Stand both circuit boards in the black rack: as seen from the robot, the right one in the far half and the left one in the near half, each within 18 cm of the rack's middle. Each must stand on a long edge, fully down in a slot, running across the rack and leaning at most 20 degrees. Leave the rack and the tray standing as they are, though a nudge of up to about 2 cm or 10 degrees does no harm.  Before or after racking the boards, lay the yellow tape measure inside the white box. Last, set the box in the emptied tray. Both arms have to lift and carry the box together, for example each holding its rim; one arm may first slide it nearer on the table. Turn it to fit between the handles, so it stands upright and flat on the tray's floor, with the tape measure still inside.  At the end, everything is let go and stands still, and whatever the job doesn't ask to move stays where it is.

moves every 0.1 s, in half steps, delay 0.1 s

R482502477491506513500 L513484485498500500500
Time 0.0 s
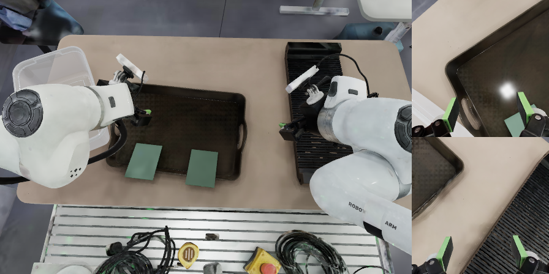C567 R556660332483586549579483558084e601550208 L450658342522584549584509446084e396551218

R465504456484512525500 L526470470496502502500
R454500443480512531493 L537472453494502504500
R460500445480512529493 L535488450492502505500
R460504447480512529492 L535502448492502505500
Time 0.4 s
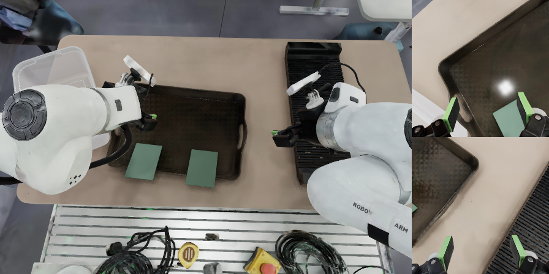C567 R549661324472587541586503552079e605550206 L456654335522586546583509444084e395552211

R458502449482512529500 L536498445494502504500
R458502449482512529494 L536496443494502504500
R460502447480512529500 L536498443492502505500
R458502447480512529493 L530502446492502505500
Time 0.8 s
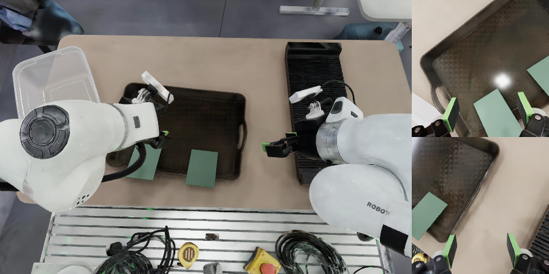C567 R541662313458585531587528541072e612551204 L464654323520589541581509442084e394553205

R458502449482512529500 L532500444492502505500
R458502449482512531495 L528502440490502505500
R461502451482512531500 L526506438490502505500
R460504449482512529494 L522508438490502505500
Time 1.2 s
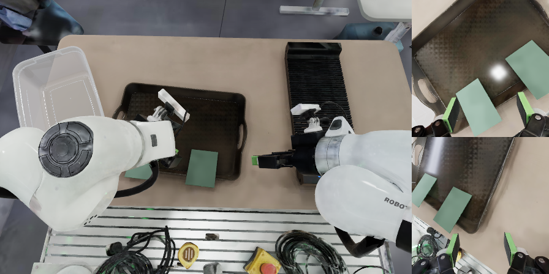C567 R532662302442578524581552526065e620552206 L470655311517592535580508440084e393554201

R459502451482514529500 L522510436490504505500
R459504451484514529494 L518512437490504505500
R461504455484514529500e520506533 L516512437490502505500
R461512465482514529500e490498529 L512514435490502505500
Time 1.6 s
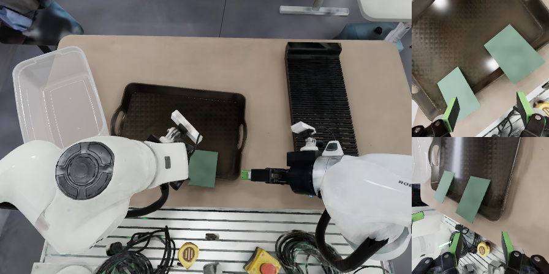C567 R523663291429567520570571510058e628554212 L474657298514595527578507437084e390555198

R459518481482512529500 L512514435490504505500
R458534497482512529500 L510516437490504505500
R456542507482514529500 L510516437490502505500
R475528510491508517500 L510516437490502507500
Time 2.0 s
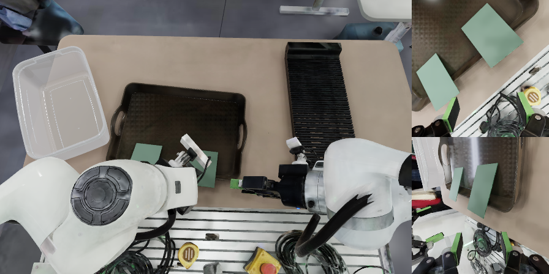C567 R515668287418553519553584492057e622553218 L477661284511597520576505435084e387556196

R492510505 L510516435490504507500
R500490502 L510516435490504505500
R502494502 L510516435490502505500
L508518435490502505500
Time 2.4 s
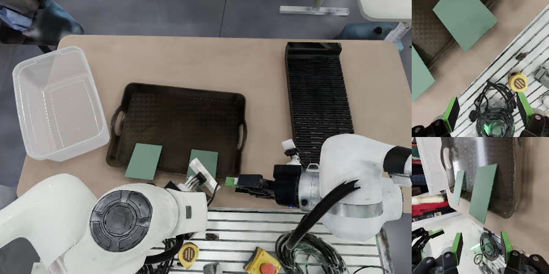C567 R513670288416550520549587489057e616552220 L479665271507599513574504433084e386556195

L510518437490504505500
L508516443490504505500
L507514451492502505500
L507510461494500502500
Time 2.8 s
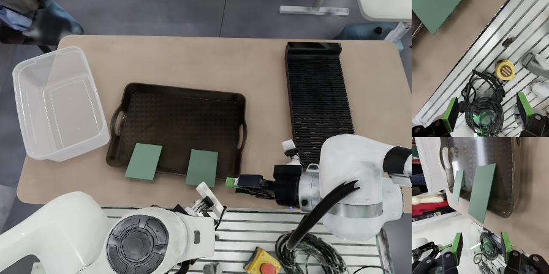C567 R513670288416550519549586489057e615552221 L480668258503600506572502430084e384556196

L507504480
L505504482496502502500
L505506480
L504506478496502502500
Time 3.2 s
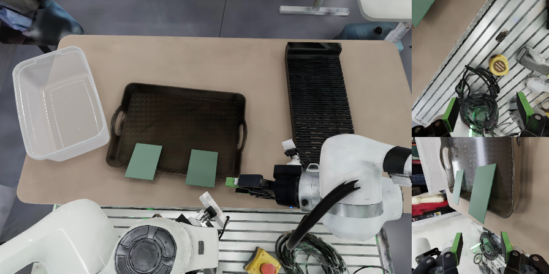C567 R513670288416550519549586489057e615552221 L481670253501600503571501430084e384556196

L503504484
L503504486496500500500
L505504484
L503504486498500502500
